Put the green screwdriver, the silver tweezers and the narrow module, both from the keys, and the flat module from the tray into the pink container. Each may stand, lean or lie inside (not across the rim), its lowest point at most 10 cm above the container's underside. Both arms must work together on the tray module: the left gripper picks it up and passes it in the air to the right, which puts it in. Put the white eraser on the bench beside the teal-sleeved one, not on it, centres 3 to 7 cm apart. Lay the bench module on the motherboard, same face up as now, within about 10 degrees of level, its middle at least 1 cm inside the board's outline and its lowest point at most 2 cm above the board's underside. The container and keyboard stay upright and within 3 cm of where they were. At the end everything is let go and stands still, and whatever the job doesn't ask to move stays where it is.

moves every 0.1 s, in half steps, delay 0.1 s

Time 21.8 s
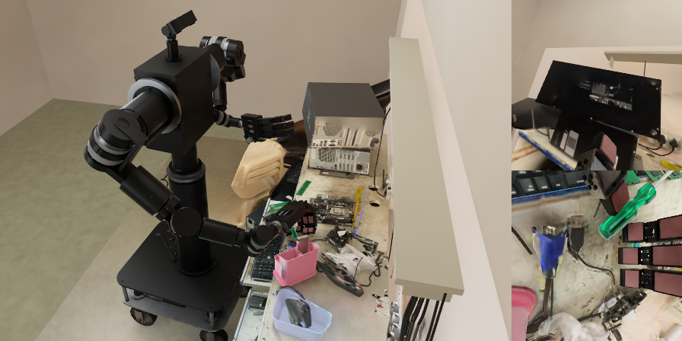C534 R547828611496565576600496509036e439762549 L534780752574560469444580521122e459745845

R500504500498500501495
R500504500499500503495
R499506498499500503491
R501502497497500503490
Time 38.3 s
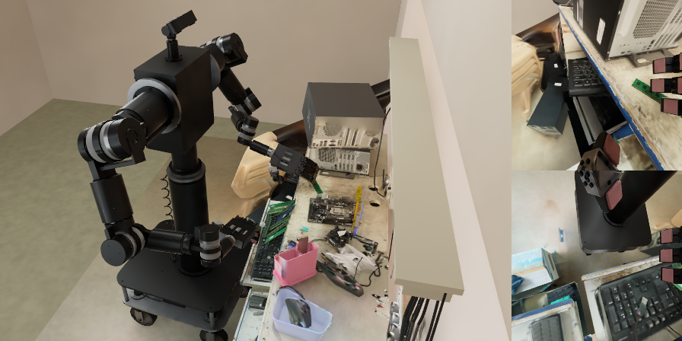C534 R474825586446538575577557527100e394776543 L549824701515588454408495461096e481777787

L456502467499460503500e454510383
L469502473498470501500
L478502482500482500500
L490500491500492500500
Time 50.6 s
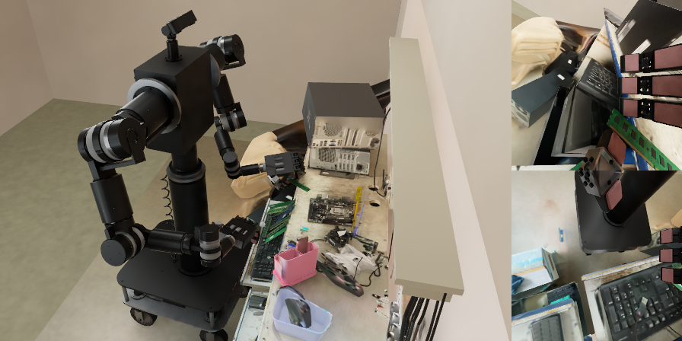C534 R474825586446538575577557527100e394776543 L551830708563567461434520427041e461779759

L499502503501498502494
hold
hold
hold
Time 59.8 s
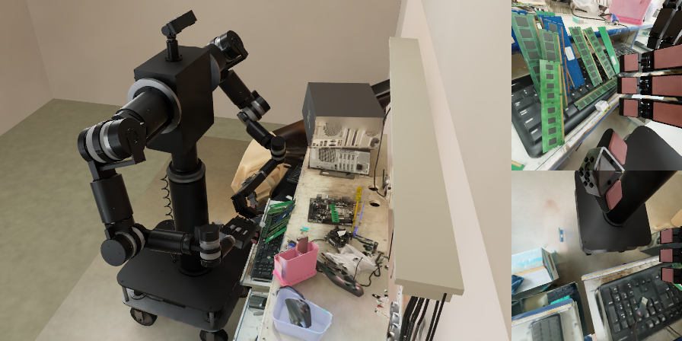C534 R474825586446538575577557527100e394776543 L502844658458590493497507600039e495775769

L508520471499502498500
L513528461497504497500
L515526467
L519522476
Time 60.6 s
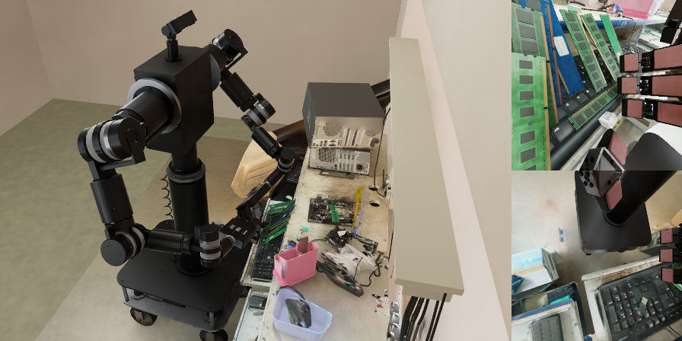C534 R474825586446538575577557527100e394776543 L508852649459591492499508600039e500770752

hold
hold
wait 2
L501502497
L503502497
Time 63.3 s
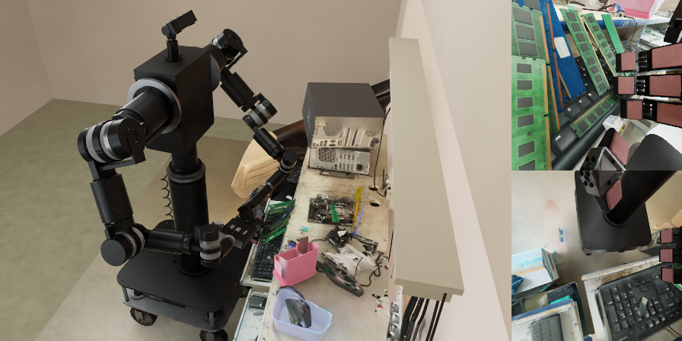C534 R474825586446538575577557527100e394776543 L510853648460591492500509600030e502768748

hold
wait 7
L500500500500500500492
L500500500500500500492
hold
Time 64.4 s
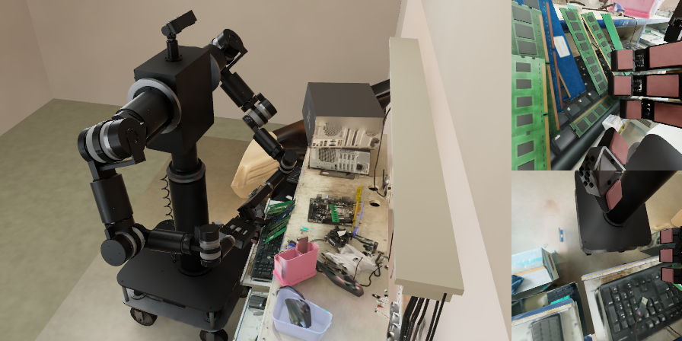C534 R474825586446538575577557527100e394776543 L510853648460591492500509600021e502768748

hold
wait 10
L500498500
L498496501
L498490501
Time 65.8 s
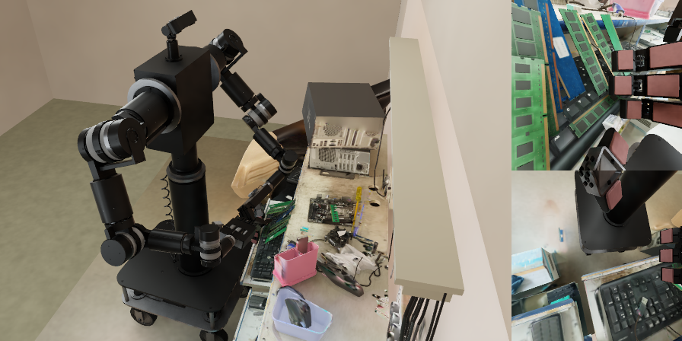C534 R474825586446538575577557527100e394776543 L510852647460591492500509600021e502768748

L498484501
L498486501
L498490501
L500496500
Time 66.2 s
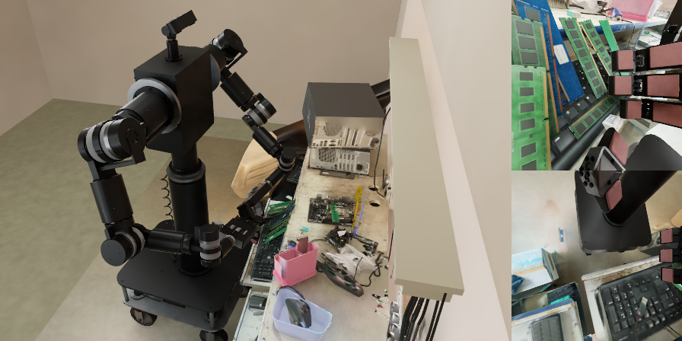C534 R474825586446538575577557527100e394776543 L509850648460591492500508600021e501770751

hold
hold
hold
L500494500
L500488500
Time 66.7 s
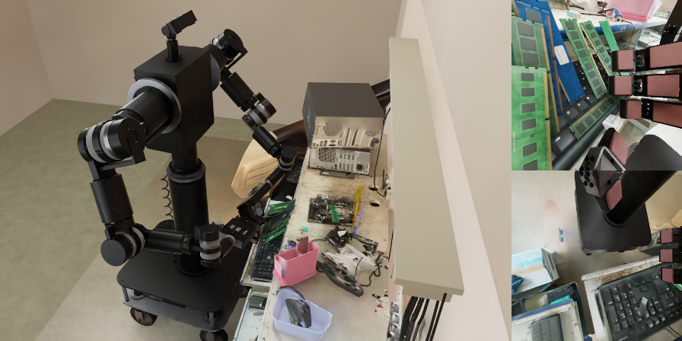C534 R474825586446538575577557527100e394776543 L509849648460591492500508600021e501770752

L505478496501496502500
L509468490499492503500
L520458480498484505500
L529450470498476507500
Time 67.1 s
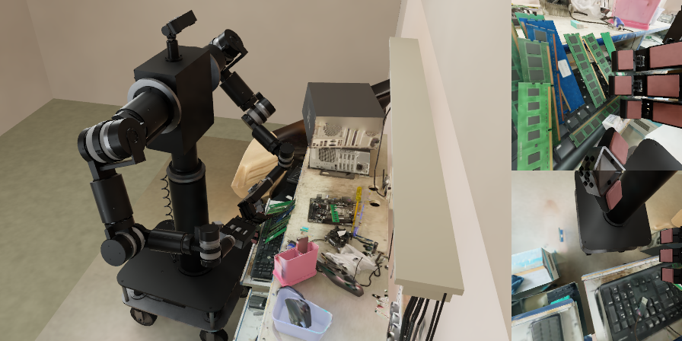C534 R474825586446538575577557527100e394776543 L511843646458590490494509599021e500771755

L538448458498468507500
L544448452497464510500
L547450448498462511500
L548452446498460511500
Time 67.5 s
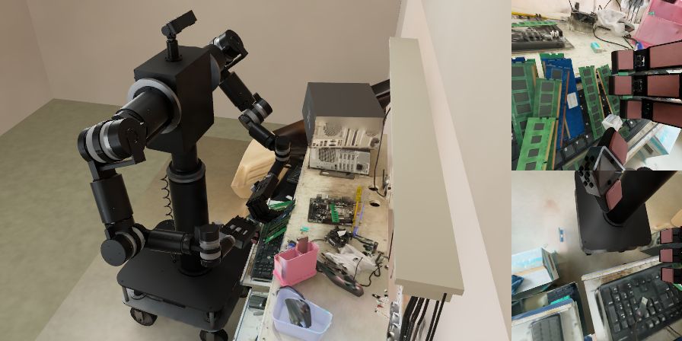C534 R474825586446538575577557527100e394776543 L520832636455587478468508594021e496773757

L547456444497460510500
L547460444498458511500
L548466441496458512500
L550470441496458512500
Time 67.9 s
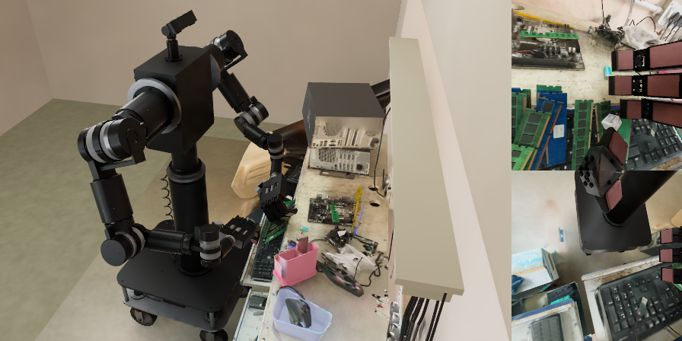C534 R474825586446538575577557527100e394776543 L532823624458582462438505578021e490773750

L551476438497456514500
L553480435498454511500
L545490443498460511500
L538496447497466510500e499464430
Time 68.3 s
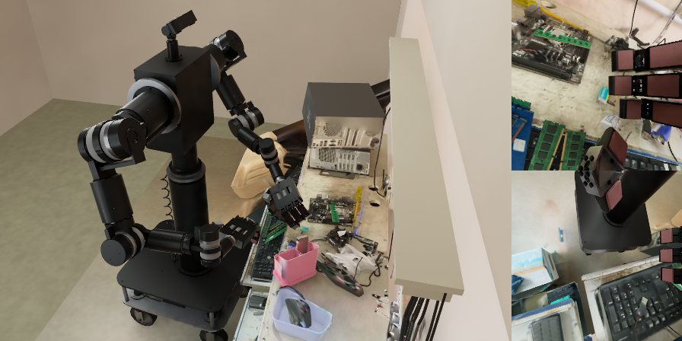C534 R474825586446538575577557527100e394776543 L544819611466577447415498552021e485769735

L527506464498476507500e519472454
L517514477499486503500
L510522488501492502500
L503522497
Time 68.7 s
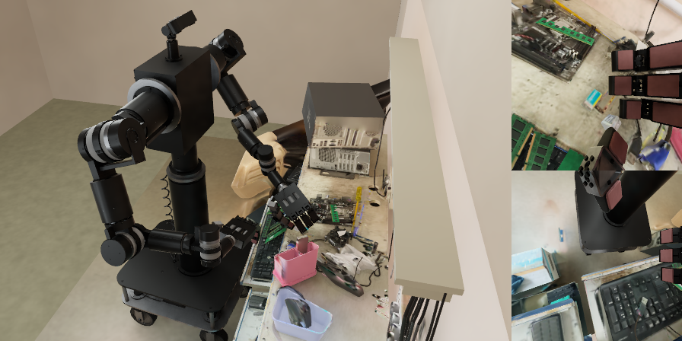C534 R474825586446538575577557527100e394776543 L549821604471575440407494537021e489763726

L503518501
L504514500
L502508499
L502504499
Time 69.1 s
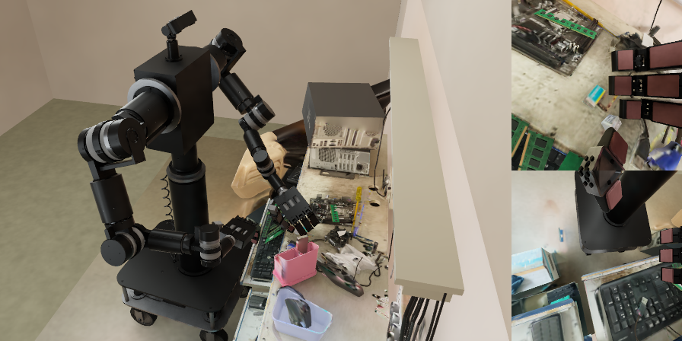C534 R474825586446538575577557527100e394776543 L550825604472575440407494537021e498761727

hold
hold
hold
hold
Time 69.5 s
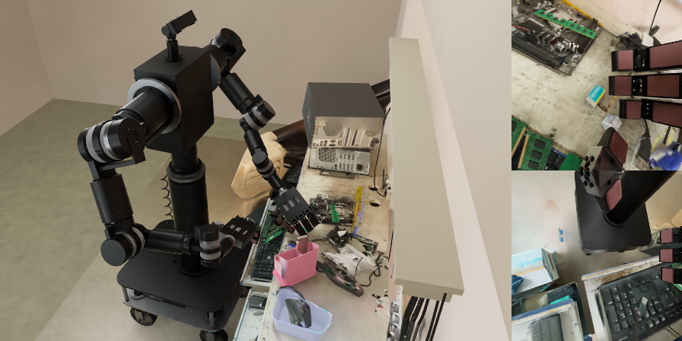C534 R474825586446538575577557527100e394776543 L550826604472575441407494537021e499761727

hold
L498500501
L496500501500500500516
L496500501498500501516
L498498501
L501496502e476508498
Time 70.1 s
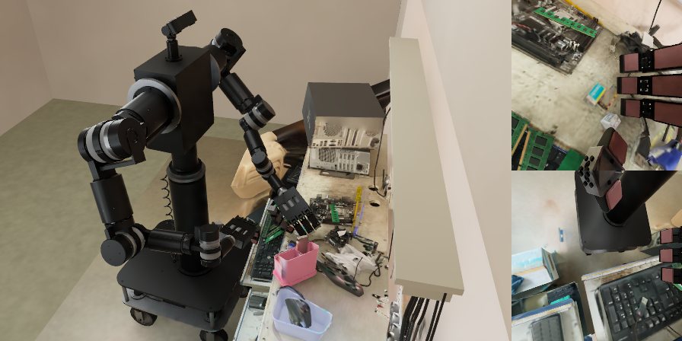C534 R474825586446538575577557527100e394776543 L549826604472575440407494537037e498761727

L501490502e464512496
L499486503
L498480501
L498478501
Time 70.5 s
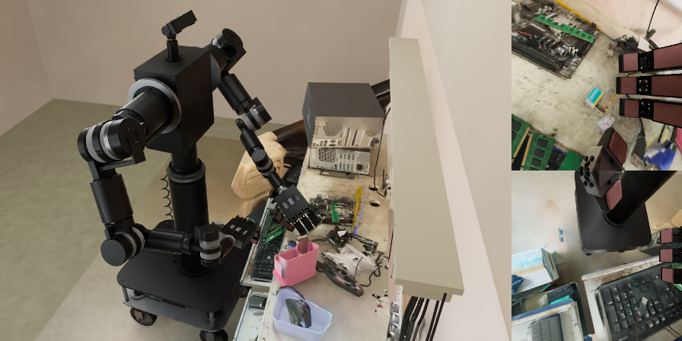C534 R474825586446538575577557527100e394776543 L549823604472575440407495537036e492763727

L496474506
L492472512
L487470518e428500484
L488468519
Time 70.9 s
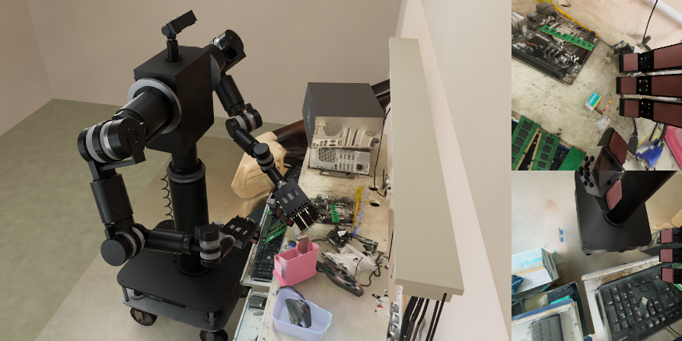C534 R474825586446538575577557527100e394776543 L548816606472575440407495537036e480764724

L491478516
L493486511
L498494505
hold
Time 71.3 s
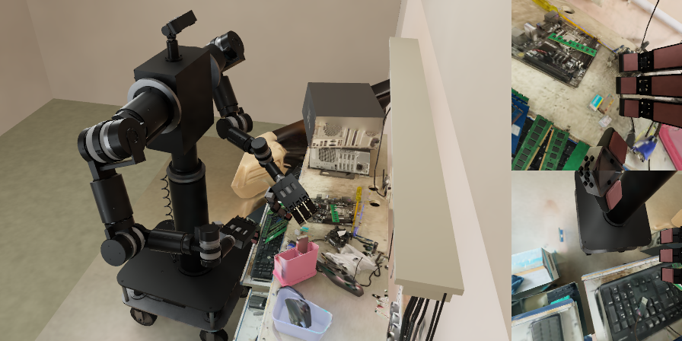C534 R474825586446538575577557527100e394776543 L546812608472575440407495537036e471764723

hold
hold
L494498513502500499500
L489494521503498501500
L475490541503494503508
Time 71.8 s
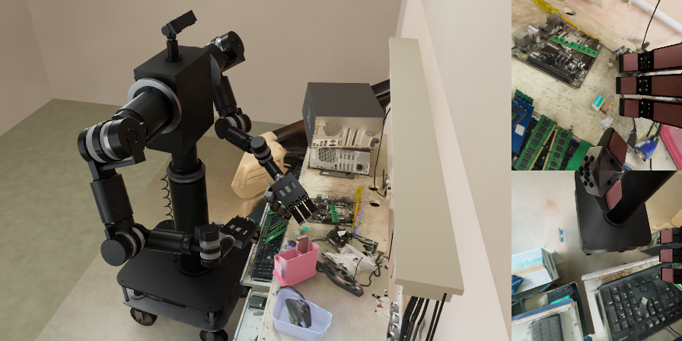C534 R474825586446538575577557527100e394776543 L546811610472575441407494537036e467764723

L462486559504494500508
L453488575507492502509e408506528
R501500502 L448486590510490503509e401502533
R507504519 L447490599511490500511
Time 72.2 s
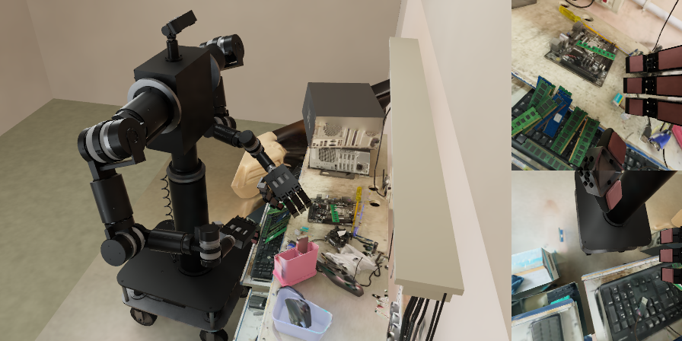C534 R474825586446538575577557527100e395776543 L537808624474577442405491531051e449764726

R513508536500498500500 L445494604509488501510
R521512561500494500500 L446502608510488503512
R528516581500492500500 L447508610510488503510
R531516595501492502500 L454518611511488502513
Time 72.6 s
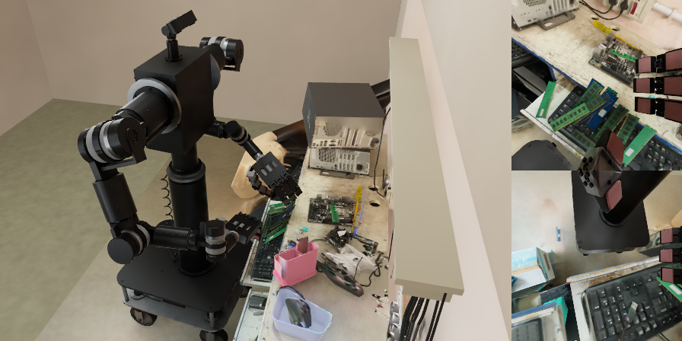C534 R478828596444538573577558529100e399776548 L526806647479581446403489522070e428761734

R533518601501492502500 L458526610512488504511
R531516589502492499500e545496534 L465534607510486503512
R527512577500492500500e540494526 L469540606510486503509
R517510551 L475550603512488504508
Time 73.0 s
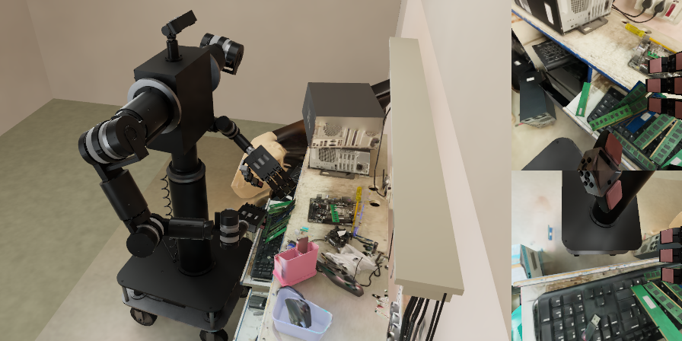C534 R485832615439538570574558533100e408776557 L518812671482585451402486511090e413757745

R510504533 L481558603511488502506
R504502516 L488564599511488502500
R501500504 L491572595511488502500e487496533
L495568583510490503500e493500528
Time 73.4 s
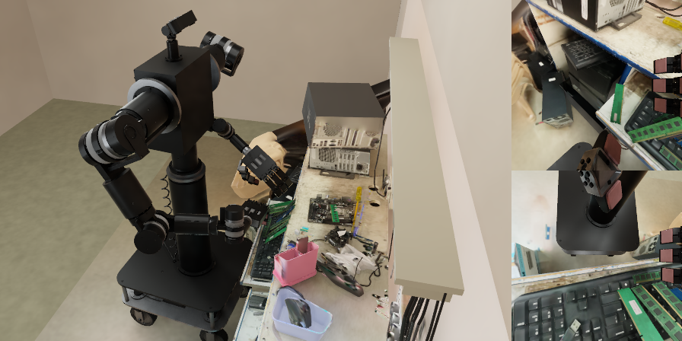C534 R487833621438538569574558534100e412775560 L515825693486589457401484500096e407756755

L497564572508490504500
L502546551506492500500
L500528530
L501512515
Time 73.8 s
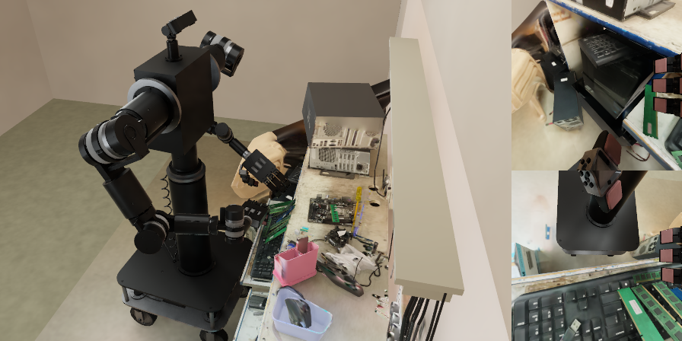C534 R487833621438538569574558534100e412775560 L515837706487591460402483493096e407757760

L500504504e500498494
Le498496490
hold
hold
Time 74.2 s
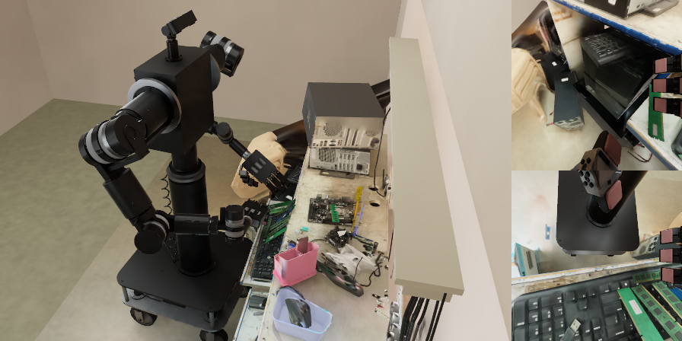C534 R487833621438538569574558534100e412775560 L514838707487591460402483493096e407757761

hold
R501508504
R505516509
R509524514
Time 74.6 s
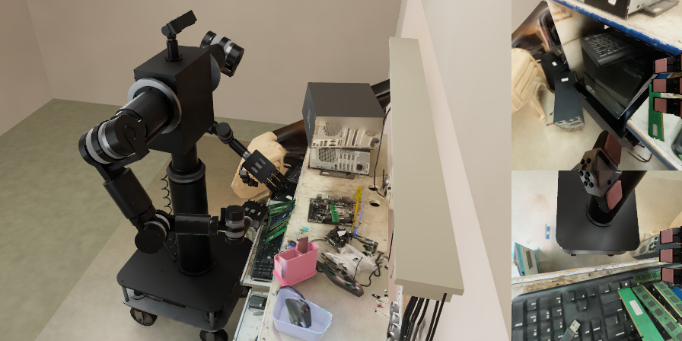C534 R487834622438538569574558534100e413775561 L514838707487591460402483493096e407757761

R512532515
R507528512
R503522507
R501518502502498499500
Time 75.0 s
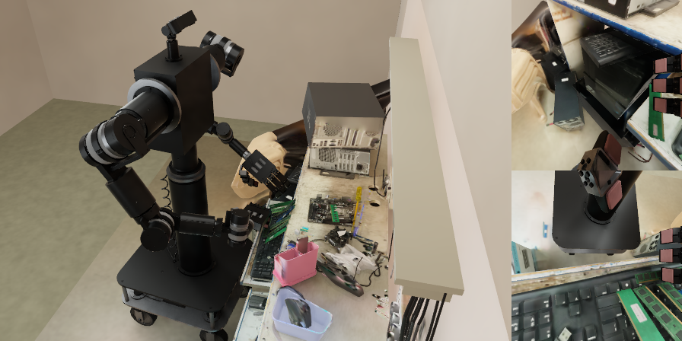C534 R489840625438538569574558534100e416774562 L514838707487591460402483493096e407757761

R499514496
R498506490
R498502484
R498502477
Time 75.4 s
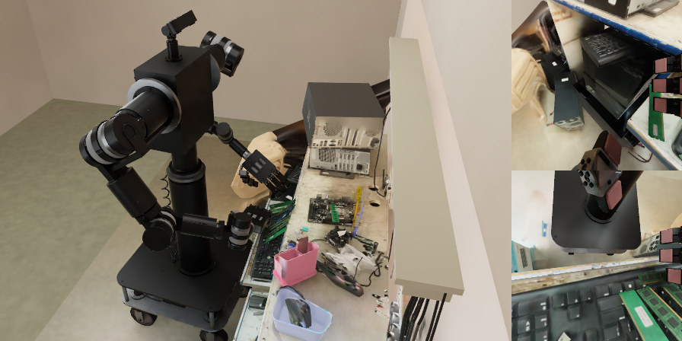C534 R489842624438538569574557535100e418773562 L514838707487591460402483493096e407757761

R496502474500498500500
R496502472
R496500472
R495500470
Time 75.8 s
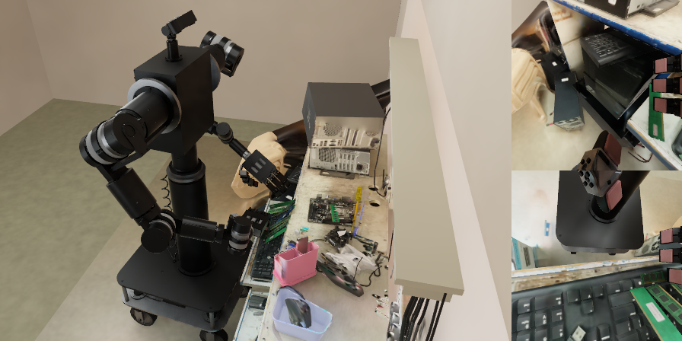C534 R488843618437538568574557536100e418773558 L514838707487591460402483493096e407757761

R494502468498498501500
R494502468
R495500470
R496500478
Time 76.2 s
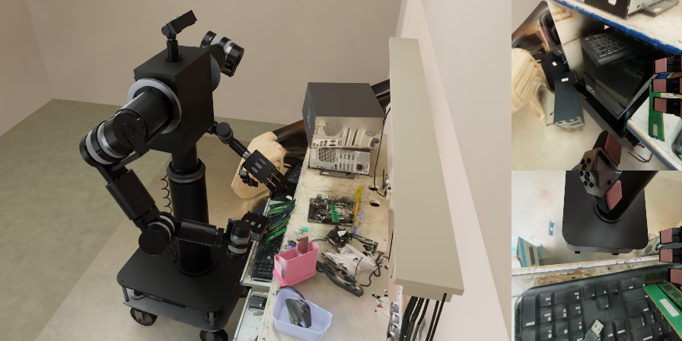C534 R487843612436538567573558537100e417773555 L514838707487591460402483493096e407757761

R497500486
R500500494
hold
hold
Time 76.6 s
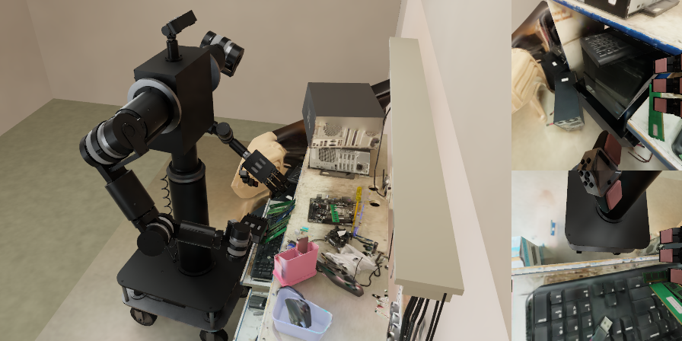C534 R486843609436538567573558536100e417773553 L514838707487591460402483493096e407757761

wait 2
R499500496
R499500492500498500500
R498500484500496500500
R498500477500496500500
R498500473500496500500
R498500471500496500500
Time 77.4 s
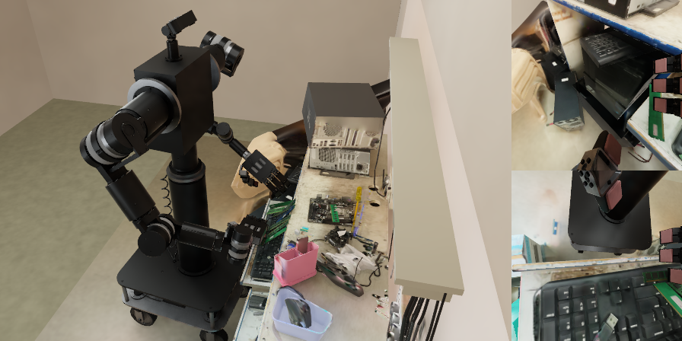C534 R486843605435538565572558539100e419772551 L514838707487591460402483493096e407757761

R497502469500496500500
R496502467
R496500465500498500500
R496500465500496500500
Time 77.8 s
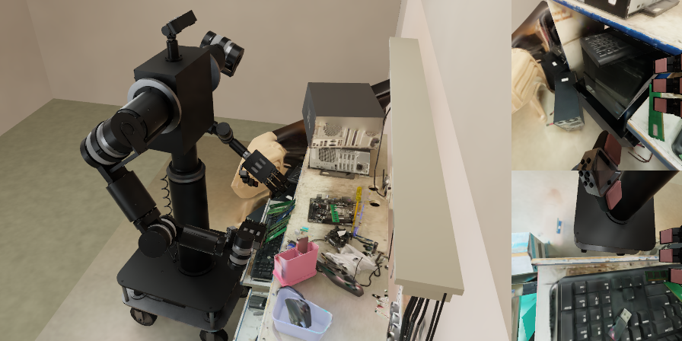C534 R485843598433538563571557541100e421771547 L514838707487591460402483493096e407757761

R496500467
R496500467
R498500477500498500500
R499500485
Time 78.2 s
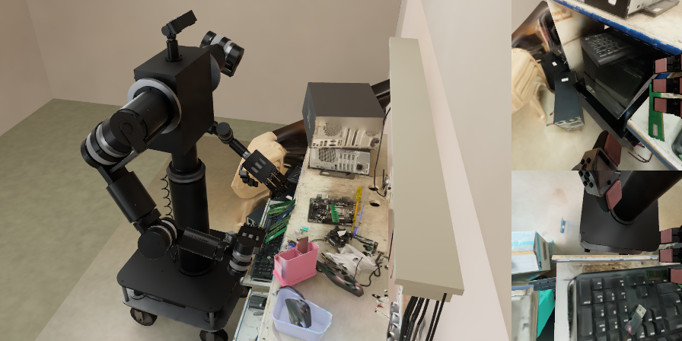C534 R484843592432538562570557542100e422769544 L514838707487591460402483493096e407757761

R500500494
hold
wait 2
R498500494
R498500488
